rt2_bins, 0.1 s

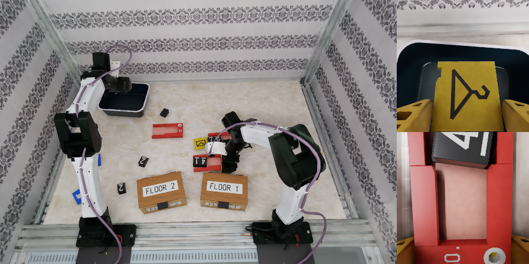R 279 -119 16, -2 34 -94, 100 6 0, 70. L 601 322 139, 64 -2 -77, -3 -100 1, 55. Camera -167 -41 893, 56 2 -83, -1 -100 -3

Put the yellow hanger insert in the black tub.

0 128 128 128 128 128 128 87 126 128 120 128 130 127 121
